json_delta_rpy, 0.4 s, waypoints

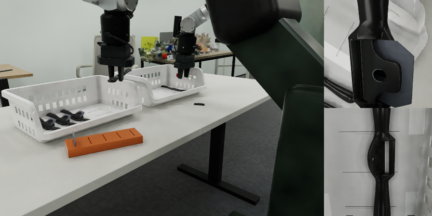R 387 -330 88, 10 0 -99, 0 -100 0, 37. L 295 143 159, 15 -7 -99, -83 -55 -8, 21. Camera -387 640 307, 66 -69 -30, -73 -69 0

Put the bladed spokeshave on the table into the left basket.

{"right": {"position": {"x": -0.2, "y": 0.0, "z": -0.2}, "rotation": {"roll": -0.1, "pitch": -0.1, "yaw": 0.0}, "grip": 0.43}, "left": {"position": {"x": 47.0, "y": 21.3, "z": -16.5}, "rotation": {"roll": -2.2, "pitch": 2.9, "yaw": 39.8}, "grip": 0.00}}
